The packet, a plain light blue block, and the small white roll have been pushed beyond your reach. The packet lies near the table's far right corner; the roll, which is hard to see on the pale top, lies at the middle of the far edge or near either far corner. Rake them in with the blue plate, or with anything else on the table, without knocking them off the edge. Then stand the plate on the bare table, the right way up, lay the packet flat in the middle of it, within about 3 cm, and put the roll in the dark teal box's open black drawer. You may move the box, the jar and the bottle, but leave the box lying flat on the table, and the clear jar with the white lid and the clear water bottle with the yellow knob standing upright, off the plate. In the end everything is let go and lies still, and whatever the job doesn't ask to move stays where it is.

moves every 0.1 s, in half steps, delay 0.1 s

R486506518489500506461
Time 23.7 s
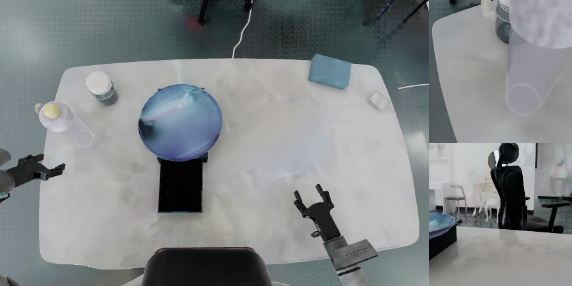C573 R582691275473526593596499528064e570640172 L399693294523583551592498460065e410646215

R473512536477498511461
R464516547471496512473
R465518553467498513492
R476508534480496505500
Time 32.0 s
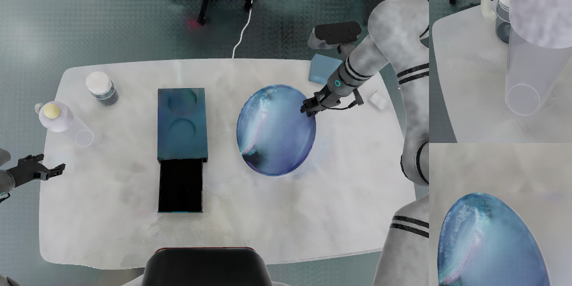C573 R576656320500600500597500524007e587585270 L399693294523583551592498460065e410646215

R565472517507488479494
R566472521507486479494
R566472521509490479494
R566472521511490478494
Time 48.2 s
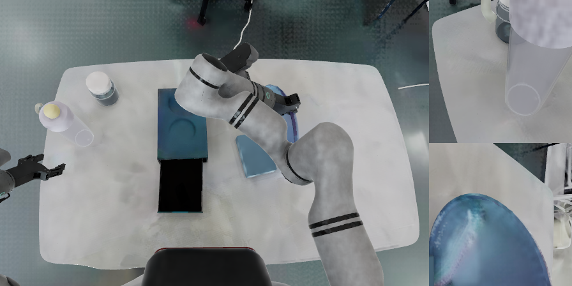C573 R561652319571569516567427515007e545600275 L399693294523583551592498460065e410646215

R499488490500506498494
R520478497e523480509
R538458497e534468511
R536444499
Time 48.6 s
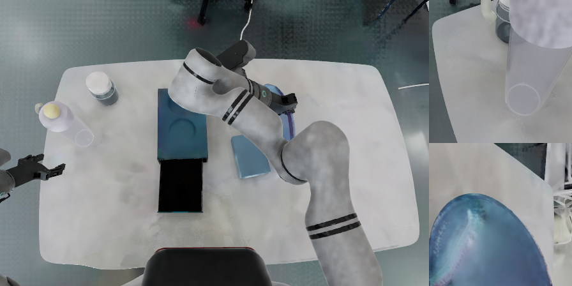C573 R560649318571569515568428513007e543596275 L399693294523583551592498460065e410646215

R526436498
R518434498
R510460497
R507486495
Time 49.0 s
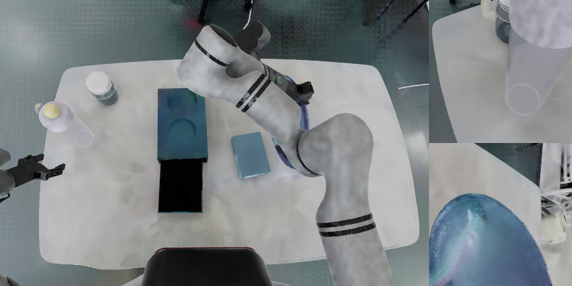C573 R564638319571569515567427513007e546590276 L399693294523583551592498460065e410646215

R505498493
R505498493
R505498493
R505498493
R503500495
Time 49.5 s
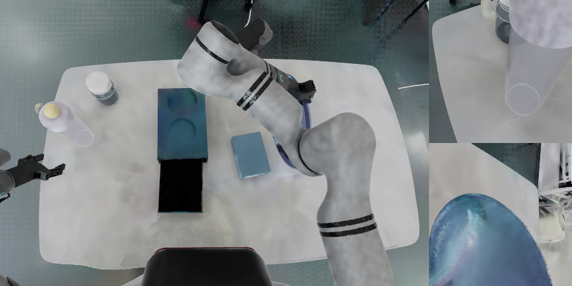C573 R565637319571568514567427513007e546589276 L399693294523583551592498460065e410646215

R504500497
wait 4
R512506482497506510494
R523512464497512519494
R539514448496518527494
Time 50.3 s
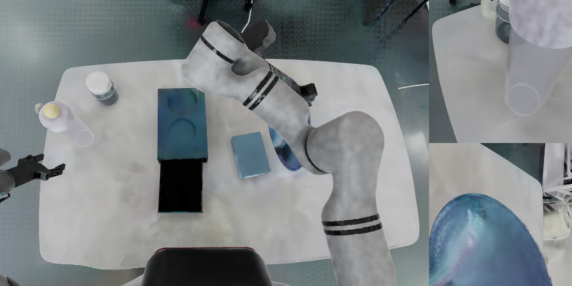C573 R566638316569572512571430511007e551587276 L399693294523583551592498460065e410646215

R543516444496518531494
R544518441496520533494
R542520442497520535494
R540524442499520535494
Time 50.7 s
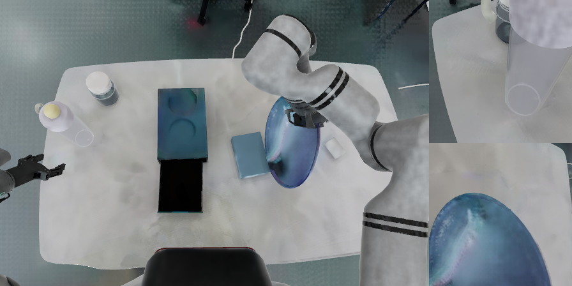C573 R573642305552585502585448503007e572583274 L399693294523583551592498460065e410646215

R540528442500520532494e616488452
R539532444500518532494e615482438
R537532446503520534494
R524520468501514520494
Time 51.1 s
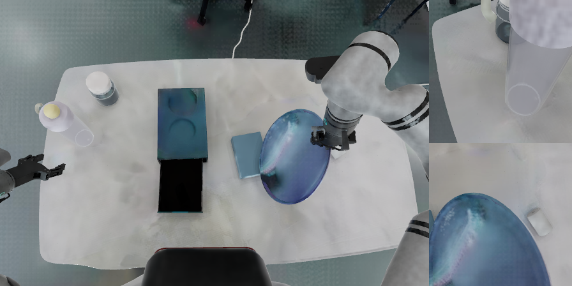C573 R581648293531595497595469491007e594582265 L399693294523583551592498460065e410646215

R522524467501512520494
R519534459506514529494e577488415
R521524465503514520494e555480432
R522522469503514520494
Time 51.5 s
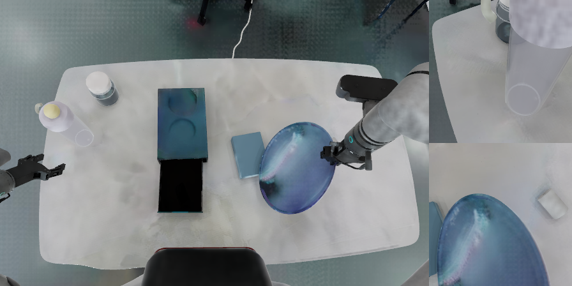C573 R587654285514599496597485481007e610582250 L399693294523583551592498460065e410646215

R519536463508516529494
R519528465503514520494
R519528465502514518494
R511536466510516529494
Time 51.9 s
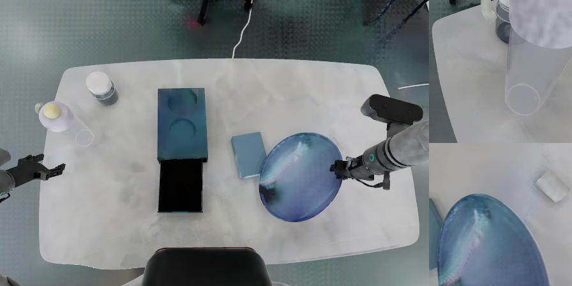C573 R590659279500600499596499474007e618582236 L399693294523583551592498460065e410646215

R518530467505514520494
R515532464505516520494
R508538467512516527494
R511534464505514520494
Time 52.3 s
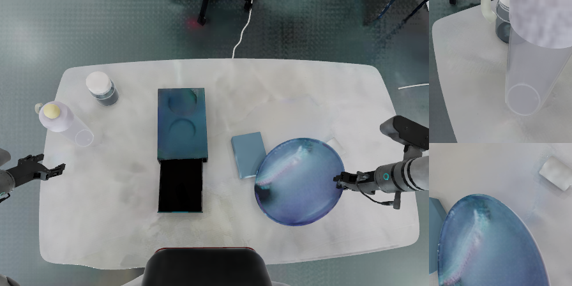C573 R593666273485599506593516466007e622584219 L399693294523583551592498460065e410646215

R505536463505514522494
R500540470514516528494
R504536467507518523494
R501538465507518521494
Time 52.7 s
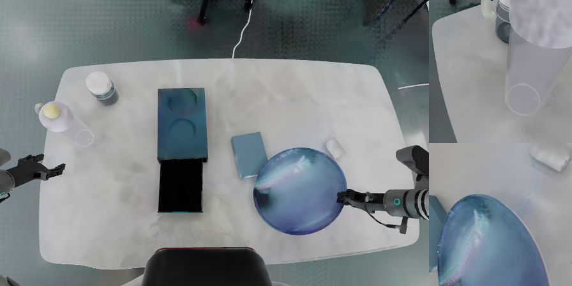C573 R596676263471595512585531458007e621591201 L399693294523583551592498460065e410646215

R498540470516516526494
R500538468511516523494
R498536470511518523494
R498540474515518524494
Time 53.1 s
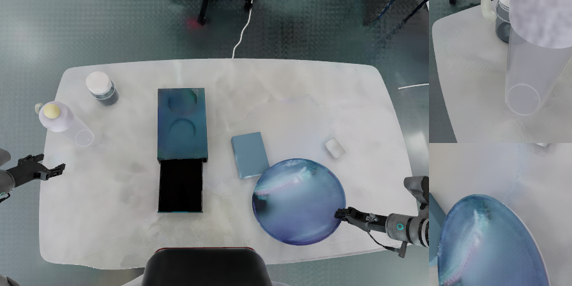C573 R597683256461590521578544456007e618598189 L399693294523583551592498460065e410646215

R498538472511518521494
R494536473513518522494
R498542470518518526494
R498538472511516523494
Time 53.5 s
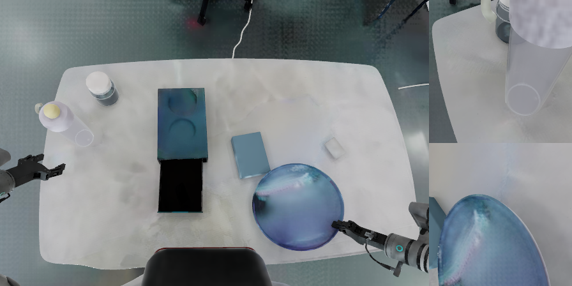C573 R599692249452581533567558454007e612608181 L399693294523583551592498460065e410646215

R493532481513516520494
R496530486515514518494
R498528486510514517494
R494522499510508511494
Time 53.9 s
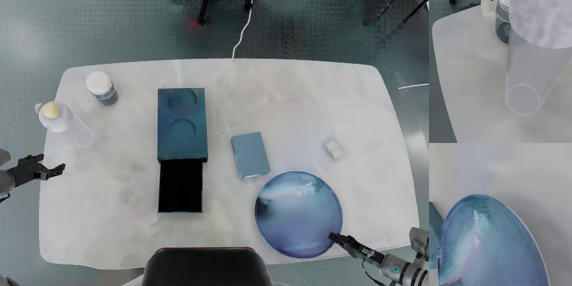C573 R599701242446572543555569453007e606617179 L399693294523583551592498460065e410646215

R493520507507504507494
R495518507505504507494
R495508509505502505494
R495504511
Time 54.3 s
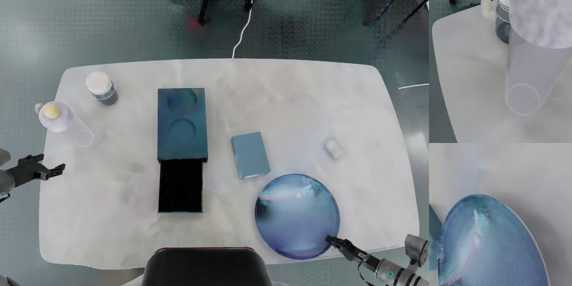C573 R599705241445570546552572453007e605622181 L399693294523583551592498460065e410646215

R495506511
R497508508
R495508509
R495508509
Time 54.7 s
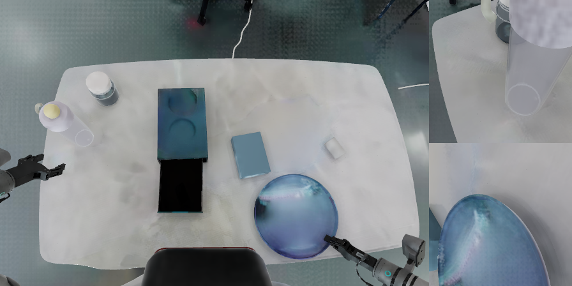C573 R599708241444569546552572454007e605623182 L399693294523583551592498460065e410646215

R497510508
R497506506
R497500506
R499498506
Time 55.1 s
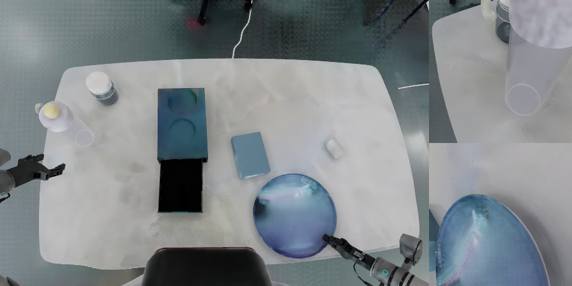C573 R599709242444569546551573455007e605624183 L399693294523583551592498460065e410646215

R501500504500504500520
R501500504500504500520
R501500504502502502516
R501498504
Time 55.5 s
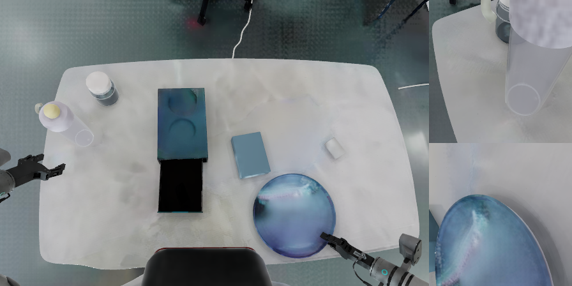C573 R599709242444569547551573454024e605624183 L399693294523583551592498460065e410646215

R501498504
hold
hold
hold
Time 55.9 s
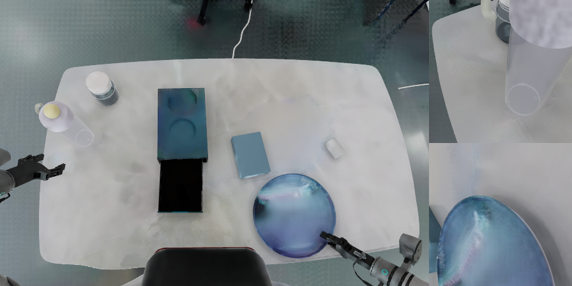C573 R598709242444568547550573454025e605625183 L399693294523583551592498460065e410646215

hold
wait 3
R516476488500498498500
R535454473500496498500
R536448481505482493500
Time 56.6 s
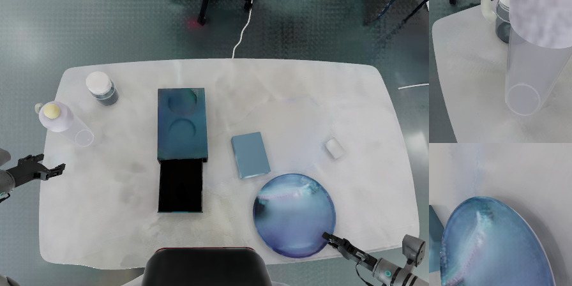C573 R600706241444568547551574455025e606623183 L399693294523583551592498460065e410646215

R522452497511470488500
R510458517513464488533
R504466518513464488533
R497472523512464486522
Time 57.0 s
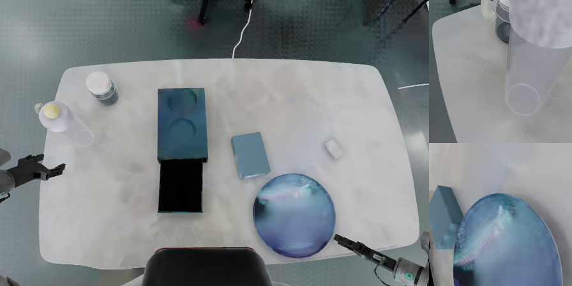C573 R604697241439568541563572473045e611618187 L399693294523583551592498460065e410646215

R493476523510464486505
R488480530513464488500
R484484532513464488500
R478490533510462486500
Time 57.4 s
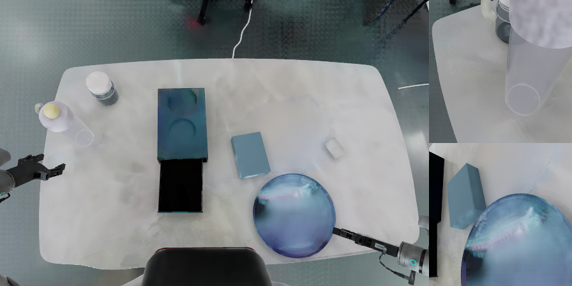C573 R602692247436570532573568497057e615616192 L399693294523583551592498460065e410646215

R479492535510462486500
R477496538512464486500
R477498539512464486500
R475500540513464488500
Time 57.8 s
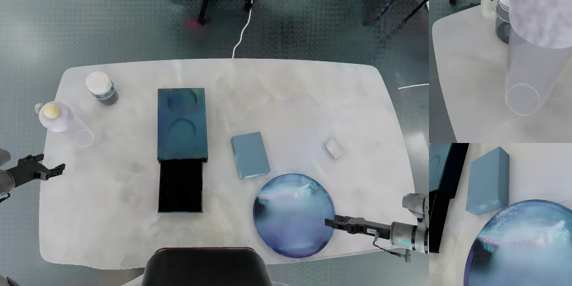C573 R596690256436574520576559526057e617616200 L399693294523583551592498460065e410646215

R474500544514464488500
R474502544512464486500
R474502544512464486500
R472502546514464486500
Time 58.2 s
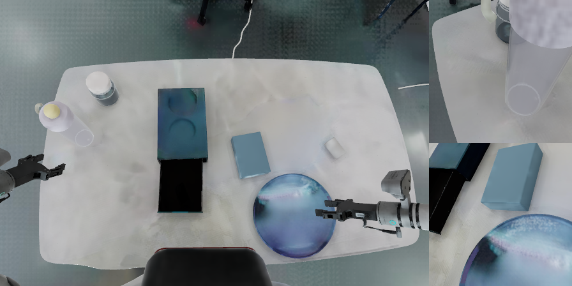C573 R590690263438577512572551548057e618616209 L399693294523583551592498460065e410646215

R472504546512464486500
R472506546513462488500
R470504549514462488500
R470506549513464488500
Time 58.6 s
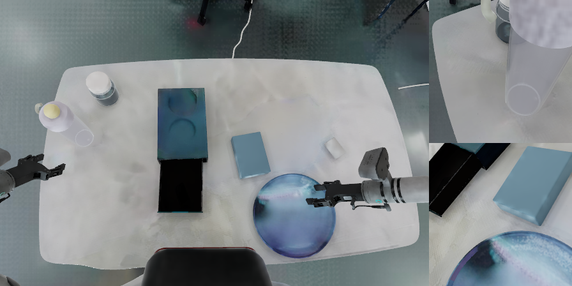C573 R585691273443582503560539570057e617617220 L399693294523583551592498460065e410646215

R470506549513464488500
R470506549513466488500
R471506550514466488500
R471508550514464488500
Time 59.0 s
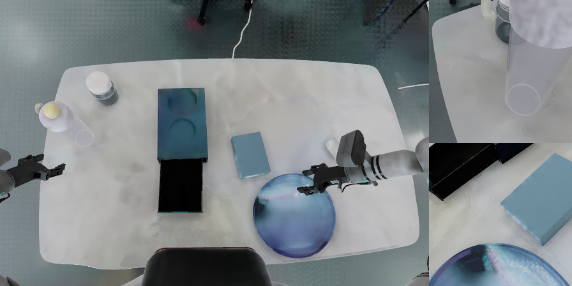C573 R579692282450586497543527586057e614617233 L399693294523583551592498460065e410646215

R471508550512464486500
R471508552512464486500
R471508554514464488500
R473510552514464488500
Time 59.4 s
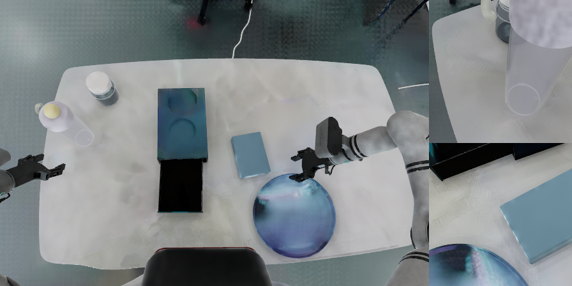C573 R573694293459591494520516597057e609616245 L399693294523583551592498460065e410646215

R474512548513466488500
R482506531507480493500
R485506526507484493500
R489510526507480493500
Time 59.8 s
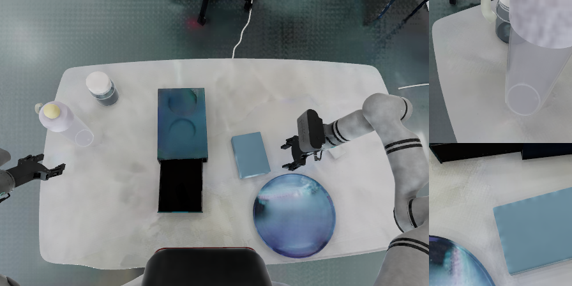C573 R568695301466594493501507600057e602615254 L399693294523583551592498460065e410646215

R486510528507480493500
R491506519505486493500
R492506515505488495500
R496506515503490495500
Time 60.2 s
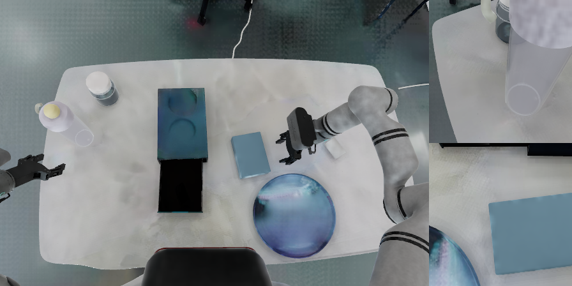C573 R566697306471595494488503599057e598615259 L399693294523583551592498460065e410646215

R496506513503492495500
R494504513504492497500
R495506511504492497500
R496506513503492495500
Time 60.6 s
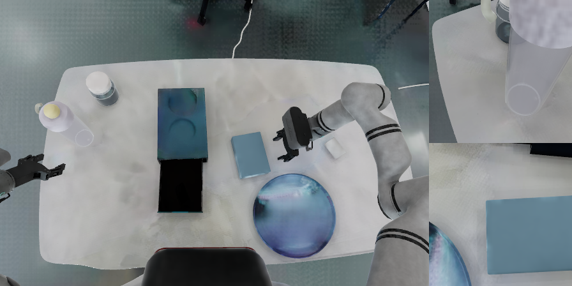C573 R564697308473596494483501599057e595614261 L399693294523583551592498460065e410646215

R497506510503492495500
R499502506
hold
R504502499
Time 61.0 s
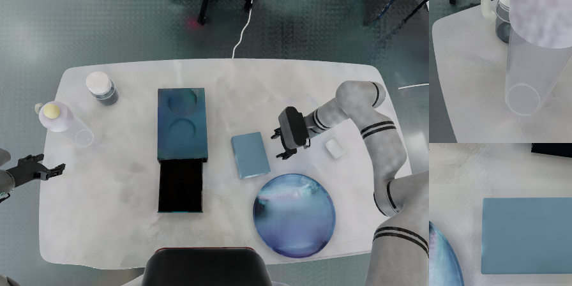C573 R564698309474597495479500598057e594614262 L399693294523583551592498460065e410646215

R504502499
R504502499
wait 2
L520478497500504500460
L539454493500508500460
L559434490500514500460
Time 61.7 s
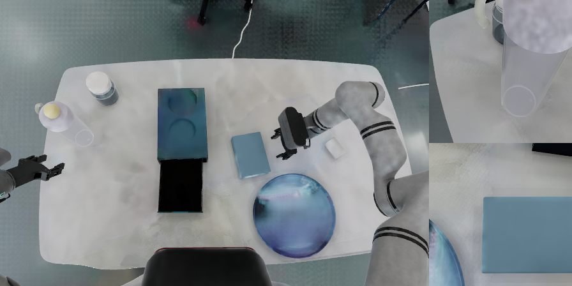C573 R564698309475597495479500598057e594614262 L402690293524583550591498459044e410646215

L567424487500516502466
L569418488502516502478
L569418488502516502493
L561426490500516502500e460468516
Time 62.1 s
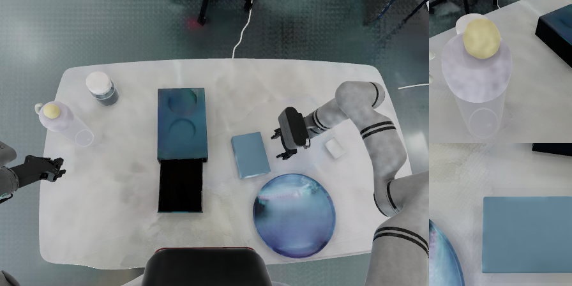C573 R564698309475597495479500598057e594614262 L417672290530583548586498450000e407643218

L555436490500516502500e455462510
L525464494502510502500
L506488499
hold
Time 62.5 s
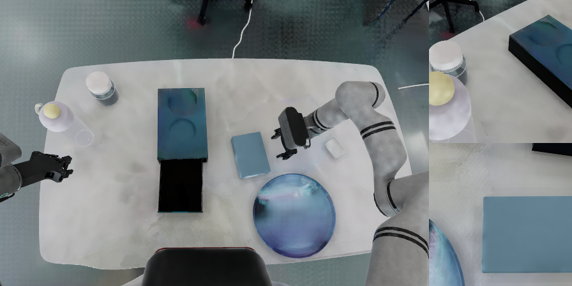C573 R564698309475597495479500598057e594614262 L424664289533582546583499444000e402639221

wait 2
L507502505e501500504
L529504520499504494500e506502515
L562506540500512488500e514506530
L594508556502518484500e522508543
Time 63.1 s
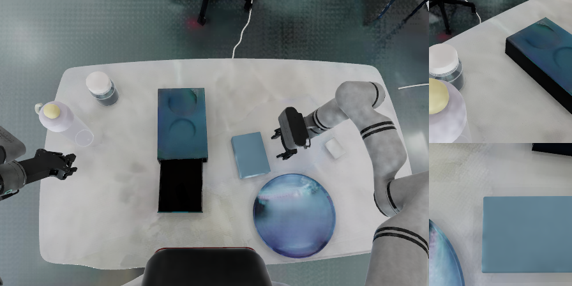C573 R564698309475597495479500598057e594614262 L428665291536582545581496442000e403639223

L624512564502524482500e532508554
L648516564500526482500e539506563
L668522560498528484500e548504568
L680528548498532486500e554500569
